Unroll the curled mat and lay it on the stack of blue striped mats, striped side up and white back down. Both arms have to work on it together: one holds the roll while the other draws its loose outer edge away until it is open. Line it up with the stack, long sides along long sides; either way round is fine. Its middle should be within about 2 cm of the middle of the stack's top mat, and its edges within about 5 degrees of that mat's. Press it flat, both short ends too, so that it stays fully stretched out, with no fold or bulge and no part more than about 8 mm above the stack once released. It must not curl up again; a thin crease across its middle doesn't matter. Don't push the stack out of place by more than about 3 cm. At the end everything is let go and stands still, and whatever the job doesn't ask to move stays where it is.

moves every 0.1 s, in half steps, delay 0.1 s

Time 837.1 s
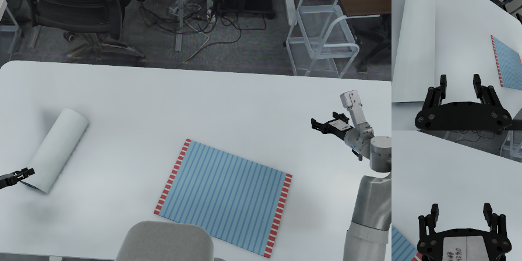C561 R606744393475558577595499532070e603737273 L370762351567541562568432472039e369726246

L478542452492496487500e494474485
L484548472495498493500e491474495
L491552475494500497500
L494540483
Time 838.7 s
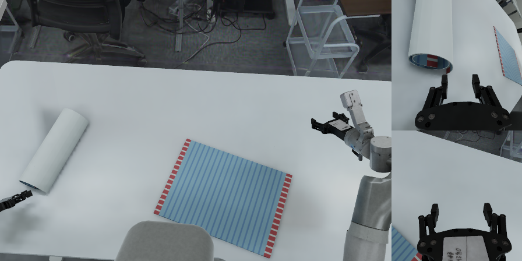C561 R606744393475558577595499532070e603737273 L366779342569539561563426476038e366719247

hold
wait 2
L502510516
L504520530500498498500
L503516524
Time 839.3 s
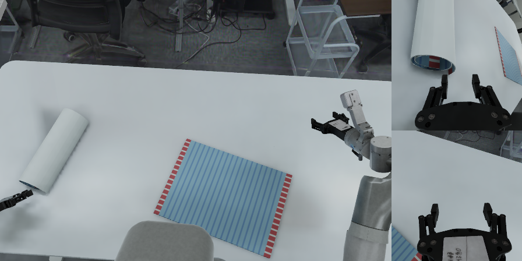C561 R606744393475558577595499532070e603737273 L366781345569538562563426476038e366720249

L505510522500500500495
L505508526500500500495
L505506526e495494523
L504504520e494490519
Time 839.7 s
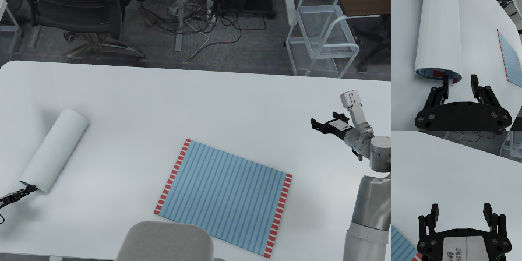C561 R606744393475558577595499532070e603737273 L367782350569538562562425476034e365721253

L503506510
L503504510
L504502514
L506500515
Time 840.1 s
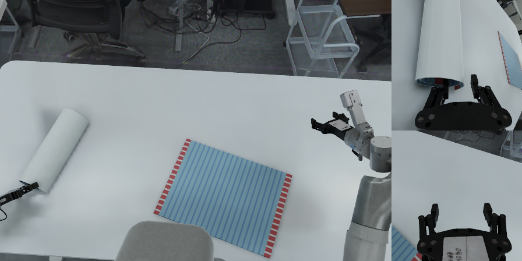C561 R606744393475558577595499532070e603737273 L368783352569538562562426476033e365720255

L506498513
L503498508500500500467
L502500504500500500467
L500502502500500500478
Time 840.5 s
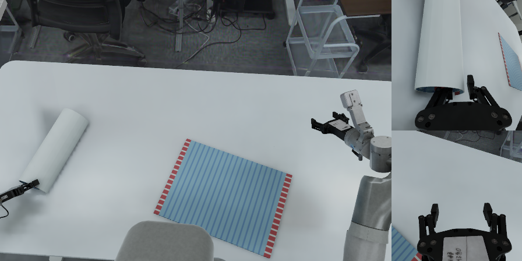C561 R606744393475558577595499532070e603737273 L369783353569538562563426476004e365720256

L500502500
hold
hold
hold
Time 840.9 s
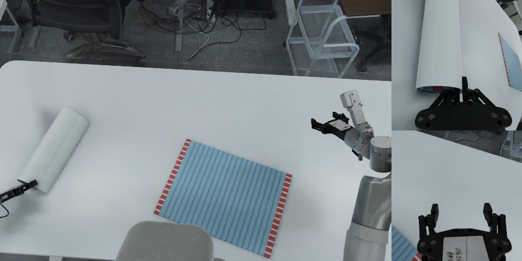C561 R606744393475558577595499532070e603738273 L369783353569538562563426477004e365720255

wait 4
R481504496499500504500 L508480503
R463510495497500510500 L517460506
R441516493496500517495 L540460515500496500497
R430520491496502519495 L559472523500492500497
R436518492498500514500 L559480517502494498497
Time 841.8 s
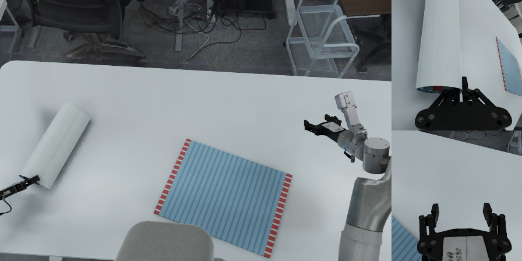C561 R595747392470558576595510530067e599743273 L377776357566539564564426480003e366720250

R440518491498500514500 L559486519502492500497
R440516491496500517500 L564494524500490500497
R434516490496500519500e473530495 L574494525502490498497
R461510495499500510500e487516494 L546494516502494498497
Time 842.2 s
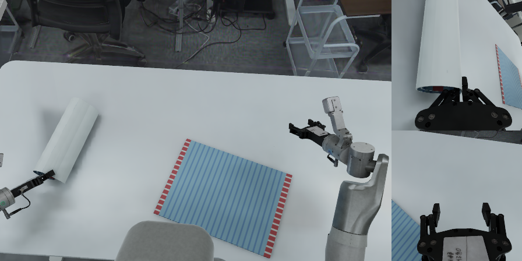C561 R585750390464556575593520530066e595748272 L387776361561540568566426484003e368724245

R463512493497500508493 L546492516502494498497
R449514492496502513493 L558496525502490500497
R434516490496500517495 L576494527502490498497
R459514493497500510500 L550494516
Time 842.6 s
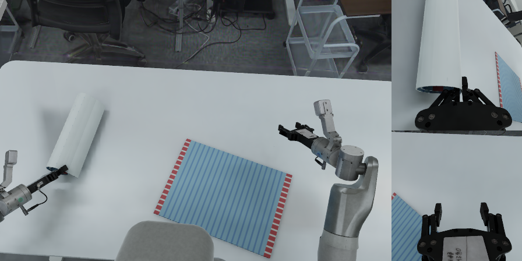C561 R576752389461554574592528528060e591751271 L397776365556540573566426489003e372730242

R461516493497500510500 L548494516502496498497e518532498
R449516492498500514500 L556498525502490500497e524540499
R436522488496500515500 L576494529502490498497
R459514491497500508500e500504488 L551492518
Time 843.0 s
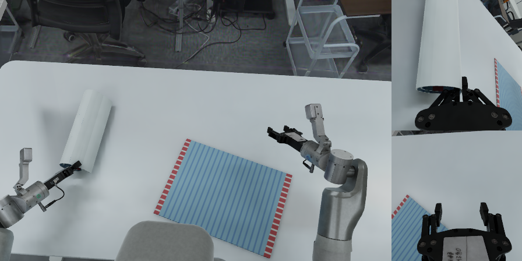C561 R566755387456552573589537527060e589755269 L409776370552539576567426493003e376737241

R459514491497500510494 L551492518502494498497
R453516492496500513494 L558498525502490500497
R434518490494500517500e467526494 L578496526502490498497
R459510493497500510500 L550494516
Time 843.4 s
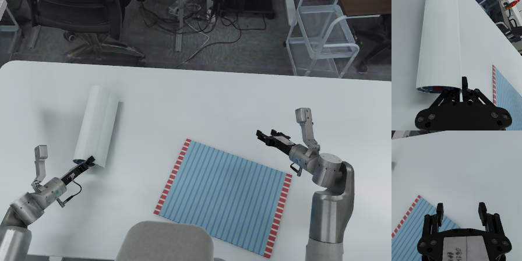C561 R557757386452550572586545525055e584758267 L419776374546539579567426497003e379742243

R459512493499500510500 L552492516502496498497
R449514492498500514500 L558496525502490500498
R434516490496500517500e474518489 L578494526502490498498
R461508493497500510500e502500488 L553494518
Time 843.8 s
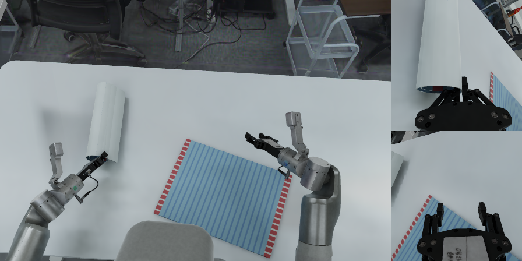C561 R548759385449547572582552524055e580761266 L428776378541539582568426502003e383747246

R461514491497500508494 L553492518502496498498
R455516492495502511494 L558496525500490500498
R434518488496500517495e482512484 L578494526502490498498e551550534
R457510491498498512500e512496484 L553492518e537534522
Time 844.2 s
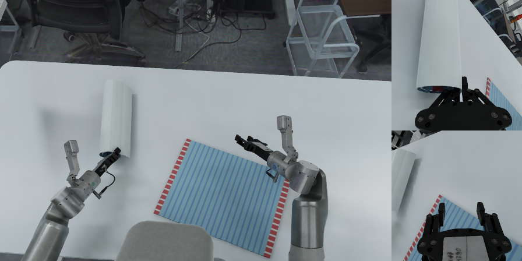C561 R539761384445543572577560523049e577763264 L439776382535540585568427506003e389754251

R463516491497500508500 L553492518501496496498
R455516492495502511500 L558496525500490498498
R434518486494500517500e490506485 L578494526500490498498
R459510493497500510500e515494488 L553494518
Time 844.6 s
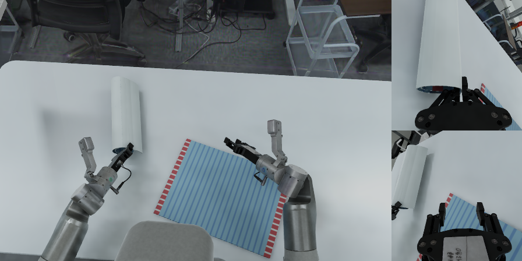C561 R529764382442540571571567520049e576764261 L451775386530539587567426510003e398761257

R465518490497498506494 L551494518502496498498
R453516492498500512494 L556500525502490500498
R436518488496500517500 L578498526500490498498
R459512491497500510500e493504491 L552496516500494498498
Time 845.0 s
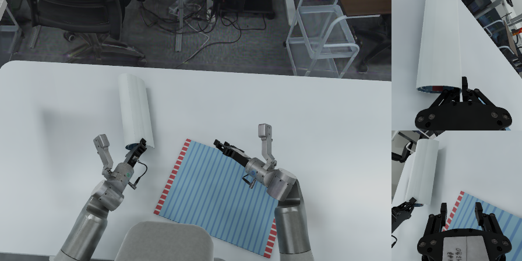C561 R521767380439537570566572519044e574765260 L460776390524539589566427514003e406765262

R459512491497500510500e493504493 L553496518502496498498
R448516490496502513500 L558504525500490500498
R436520488494500517500 L574504525500492498498
R438516488496500517494 L557510517
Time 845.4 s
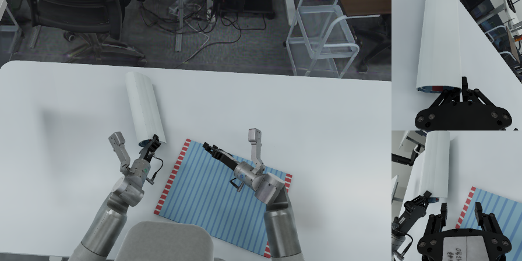C561 R511769379436533570560578517044e570767258 L470776395520539590565426517003e416768268

R448516490496500513494 L536520512
R455514492495500511495 L523522509
R465510494497502510500 L521516507
R471510494497500508500 L517512506
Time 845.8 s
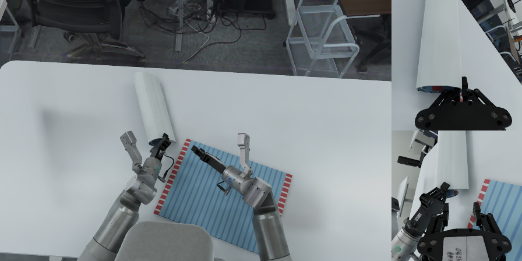C561 R503771378435530570553583515038e565769257 L476779397520539590565426518003e421769271

R475510495497500506500 L510510503
R479506497 L506508501
R481504496499500504500 L504506501
R484504498499500506500 L504506499
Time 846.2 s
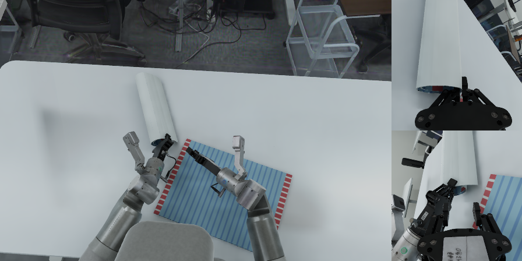C561 R499773377434528569551585514038e562769256 L477781397520539590565426518003e422770271

R484506498 L504506499
R481506496499500504500 L504508499
R488504498 L504506499500498500528
R494502499 L504502499500498500528
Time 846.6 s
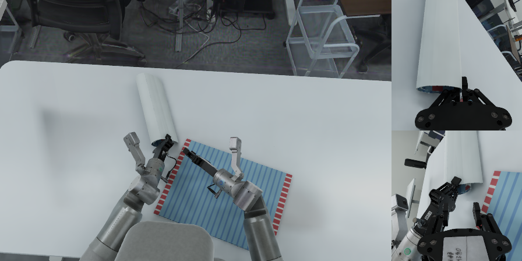C561 R497774376433527569548586513038e561770255 L477782397519538591565426518016e422770271

L504502499500500500522
L502504500498500500506
hold
hold
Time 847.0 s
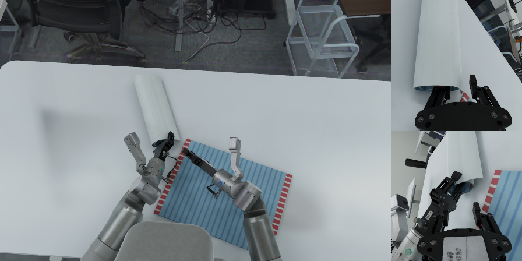C561 R496774376433527569548587513038e561770255 L477782397519539590565426518029e422770271

hold
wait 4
L504500485
L508500471
R494500501 L499500460499506494500
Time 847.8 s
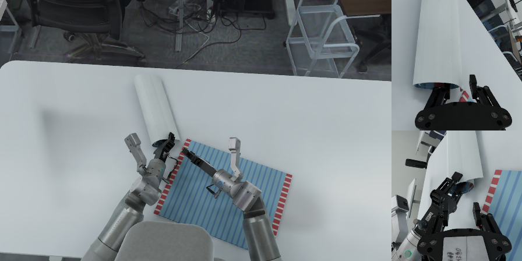C561 R496774376433527569548587513038e560770255 L478782395519539590565426518029e421769269

R488502503 L486500455495512491500
R480504504 L457496463492516487500
R475504507 L444490471490520481500
R471504508 L431490477490520481505
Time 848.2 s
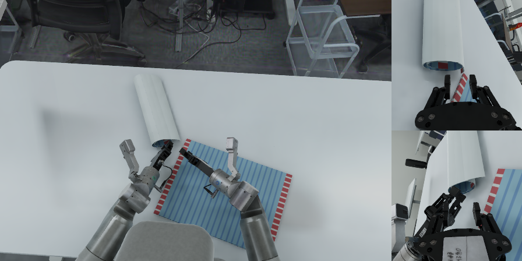C561 R493775377433527569548587513038e559770256 L474782386535541584557420515029e412768263

R473504507 L429488479490520481505
R469506508 L427484483488522485506
R463508509 L424480489488522487500
R453508510 L422472502487522496506
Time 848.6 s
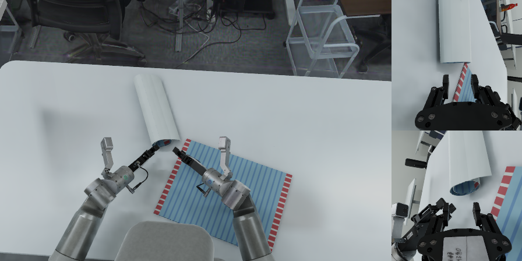C561 R486776378433527569548587513038e555771259 L463779382555542572548414514036e399762262

R447510513 L421470512486520504500
R459506509e497498523 L440468520493514505500
R465506508e503498522 L448472517493512505500
R471508508 L455478512490514503500
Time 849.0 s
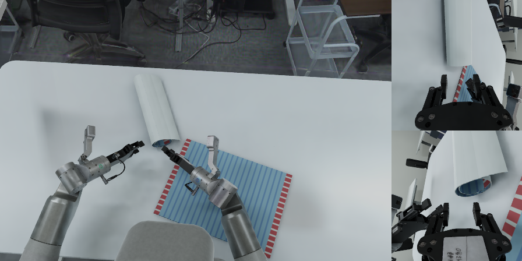C561 R477777380433526569547587513038e552771262 L452774382564549559551415515040e390756268

R473510507 L454476516493512505500
R475504507 L461480513494508503500
R483502506e508496517 L473486509496506502500
R486502504e516496516 L478492505496506502505
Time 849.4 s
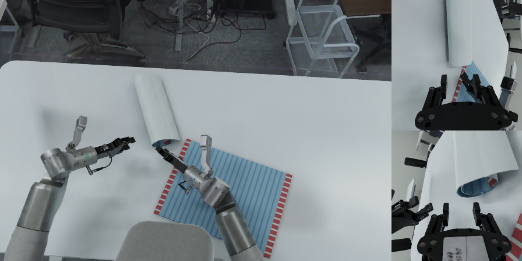C561 R472778382433526569547587513038e551771265 L445770384567553551554417515040e384750275

R492506503 L482492504496506502505
R494508503 L482492504
R495506505 L484492504498504500500
R491502505 L484494504496504501500
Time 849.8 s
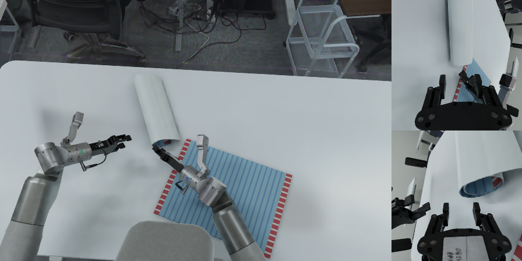C561 R470780382433527569548587513038e552770267 L442769385569554548554417515044e382747277

R488500503e512496515 L483492506496504502500e478472515
R492500503e518494516 L488494503e479474509
R502504502 L492498501
R506504501
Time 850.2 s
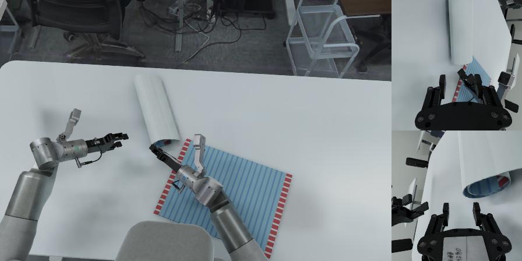C561 R468779382433526569547587513038e553770268 L440768385569556546555418515044e380744279

R506504501
R506504501
R506504501
R504502501
hold
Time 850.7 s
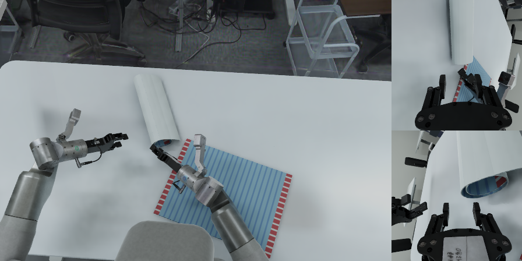C561 R469780382433527569548587513038e553769270 L440768385569556546555418515044e379744279

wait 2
R494504517500496500500
R488510532500494500500
R487504526
R484498520500496502495
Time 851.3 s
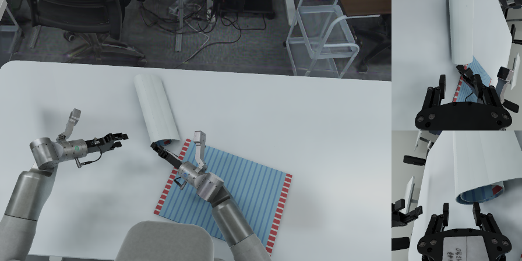C561 R468782387431527568548586514037e553768274 L440768385569556546555418515044e379744279

R482498520500496502495e502490534
R485498522e504488534
R490498517
R496500513
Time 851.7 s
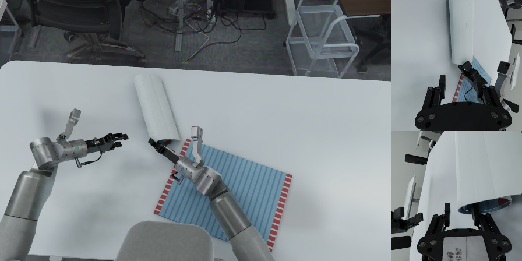C561 R466782391431527567548586515033e553767279 L440768385569556546555418515044e379744279

R493498511
R489496511
R487494512e503490524
R487494512e507490523
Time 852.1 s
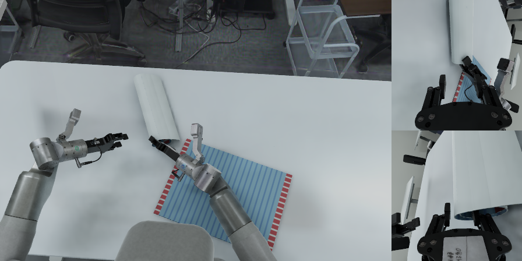C561 R465781393431527567547587514033e553766281 L440768385569556546555418515044e379744279

R495498507502498500466
R498500502500498500466
R500502500500498500478
R500504500500500498495
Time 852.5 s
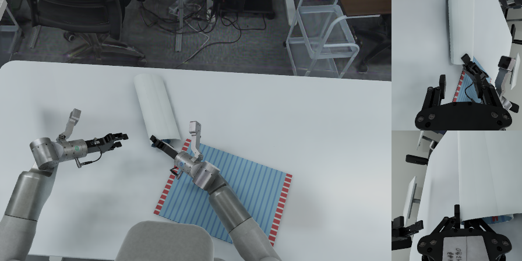C561 R465781394430526566547587515003e554765283 L440768385569556546555418515044e379744279

hold
hold
hold
hold
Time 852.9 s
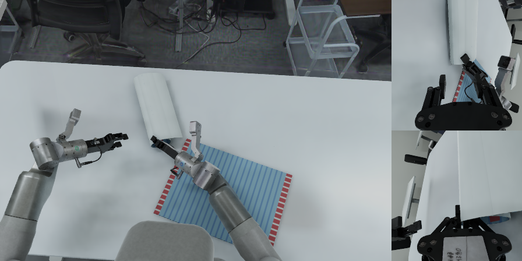C561 R465781394430527566548587515002e554765283 L440768385569556546555418515044e379744279

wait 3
R504498498506500497498 L506500499504504503500
R512496497511500493498 L512498497511508507500
R523492493518500486498 L523494493520514512500
R533488492526502481498 L527490491524518517500e494494499
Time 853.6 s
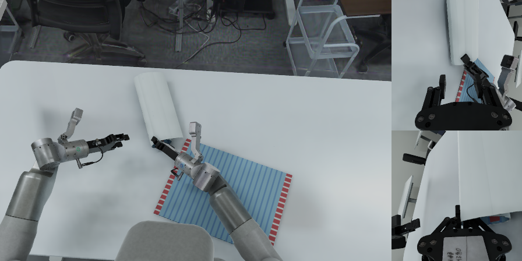C561 R467781393432526569553582521002e556765282 L442768385568556547561421506044e379744279

R535486490528502478498 L533488490524520517500e486484502
R535488490527500476498 L529494488525522521500
R535486490525502477498 L531494488525522521500
R535486490525502477498 L533490488524520517500e484480502
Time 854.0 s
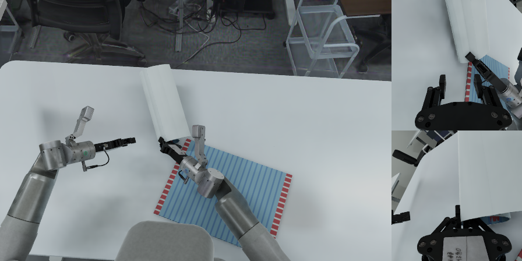C561 R474779392438523575566567535002e563764279 L448766383567557547571431483044e378742279

R535488488525502477498 L535488488526520517500e476468503
R537488489525502475498 L527494489525522521500
R535488490523502475498 L531494488525522521500
R535486490525504475498 L531492490525520521500
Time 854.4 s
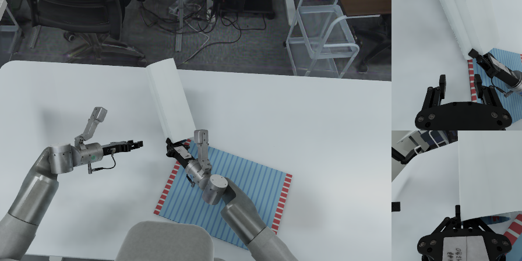C561 R480776390443520579577547543002e570763277 L454765381566557548575446460044e376739279

R535488490523504475498 L533490488525522519500e483470510
R533490488521502473498 L531490488525522519500e481466512
R535488492523504473498 L527494489525520521500
R535486492523504473498 L531492488525522519500
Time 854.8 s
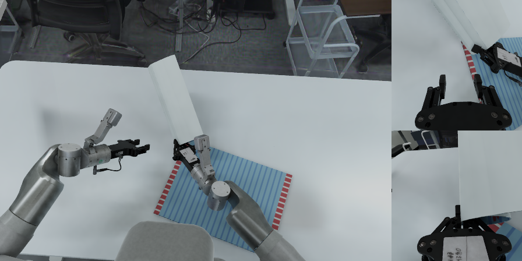C561 R488774388450517585586520547002e577760275 L461763378565558548573469439044e373734282

R533490490521504473498 L531492490525522519500
R535492490521504471498 L529490490525520521500
R535494490519504471498 L531490488525522521500
R535496490519506471498 L533490490525522519500
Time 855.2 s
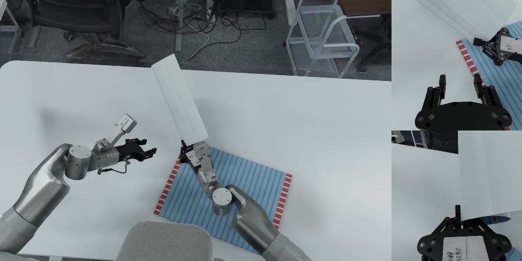C561 R495772386456514589589495545002e582758274 L466762377564559549566491425044e373732284

R533496490518506469498 L531490490525522519500
R531498490516504470498 L531490488525522519500
R533498490516504470498 L531490490525522519500
R535498492516506470498 L531492490523520521500
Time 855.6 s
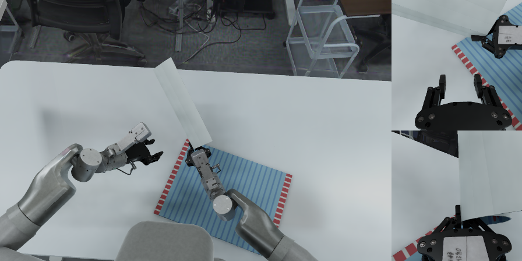C561 R501772384462512592588474540002e586756272 L471760375563559550555511417044e373730287

R533498492516506470498 L531490490523520521500
R533498492516506470498 L535488488523522519500
R535498492514508468498e513492488 L533490490525524519500
R535500492514508468498e513494488 L533490490525524519500
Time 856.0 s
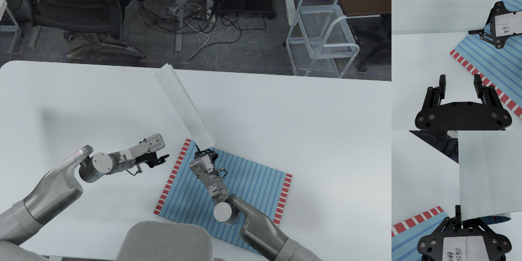C561 R507772383469509595581450531002e589753271 L477759373562560550538533414044e374729292

R533500490514508470498 L533490490523522519500
R535502490512508468498 L533488488523522519500
R533502490510508468498 L533492488523522519500
R533498492512508466498 L533494490523522521500
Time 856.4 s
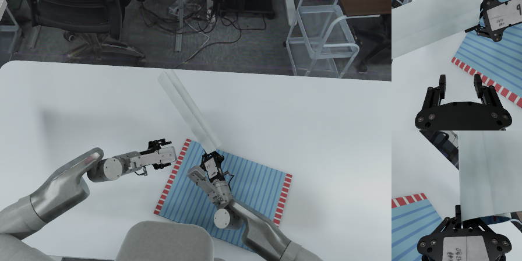C561 R514772381477506597569431521002e592752270 L483758371561561551519551416044e376726296

R533498492512508466498 L535496490523522521500
R533498492510508468498 L535496490525524519500
R533498492510508468498 L533498488523524519500
R533496492510508466498 L531498488523522521500
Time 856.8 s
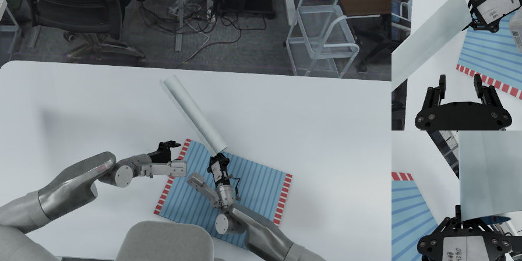C561 R520772379484503599552415511002e594750269 L489758369560562551497566425044e378724302

R535498492508510467498 L533496490523522521500
R535498494508510467498 L535498488523524521500
R533498494508510467498 L533498490523524519500
R533496492508510467498 L533498488521524520500
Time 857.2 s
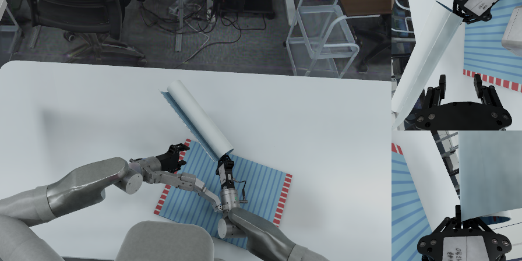C561 R528772377492500600527404502002e596747270 L496757367559562552472576441044e382721308

R533498492506510467498 L531498490521522522500
R530498494504510469498 L529496492521520520500
R520498497502506482498 L520498496514514512500
R516498498502504486498 L516498496511512511500
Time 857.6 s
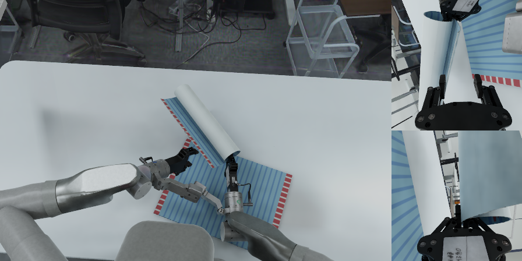C561 R532772375497498600511401499002e597746270 L500757365558563552458578453044e385719312

R518498498502506484498 L514500496511510511500
R520500497502506482498 L518498496511510509500
R518498498502504484498e503500492 L516498496509512509500
R514498498501502490498e500502488 L510498499507508505500
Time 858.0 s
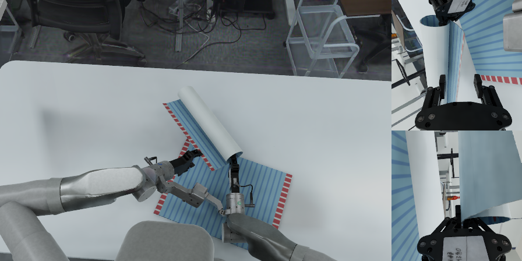C561 R535771375499496600500400496002e598745270 L503757364558563552449577463044e387717315

R516502498501506490498 L508498501507506507500
R518500498502506488498 L512500498509508509500
R510502499501502492498 L512498498507506505500
R506500501 L504500499
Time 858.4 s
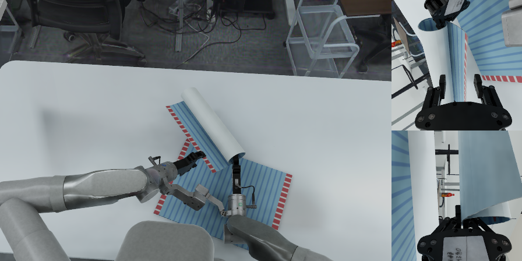C561 R537771374502496600494400496002e598746269 L504757363557563552444577469044e388716317

R506500503
R506498503
R504500503
R504500501
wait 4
L506514501500496500500
L511528505500492500500
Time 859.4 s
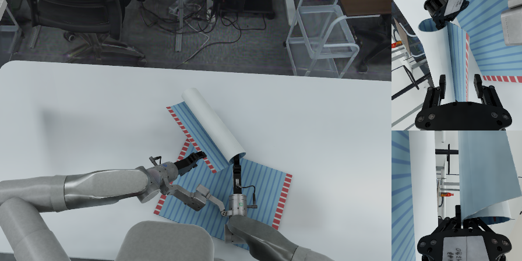C561 R537771374502496600493400496002e598745270 L505758364556563554444577468044e389717317

L516540502500492500494
L516540502500494500494
L514534500498494500500
L511524505498496500493
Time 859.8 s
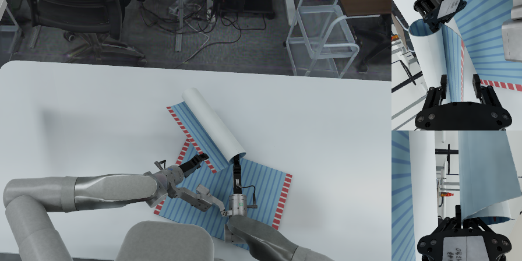C561 R537771374502496600493400496002e598745270 L507765365553563557446577466039e393720319

L511516509498500500494
L509514509
L509512507
L506508503
